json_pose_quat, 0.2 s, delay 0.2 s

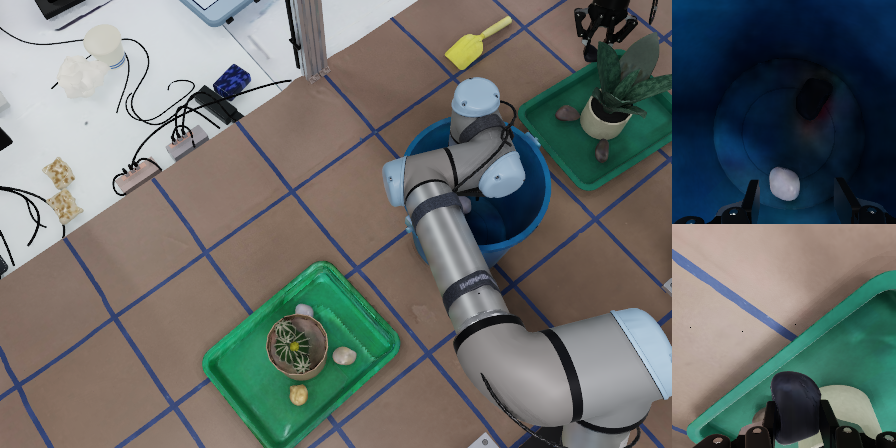R 601 -492 106, -27 32 -91, -76 -65 -1, 33. L 502 1 154, -13 4 -99, 67 74 -6, 54. Camera 158 520 1454, 32 -20 -93, -61 -79 -4
{"right": {"position": [0.601, -0.492, 0.106], "rotation": [0.093, -0.887, 0.409, 0.194], "gripper": 0.033}, "left": {"position": [0.502, 0.001, 0.154], "rotation": [0.067, -0.359, -0.931, 0.004], "gripper": 0.054}}

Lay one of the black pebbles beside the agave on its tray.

{"right": {"position": [0.579, -0.504, 0.090], "rotation": [0.093, -0.885, 0.412, 0.198], "gripper": 0.000}, "left": {"position": [0.508, -0.013, 0.120], "rotation": [0.069, -0.359, -0.931, 0.005]}}
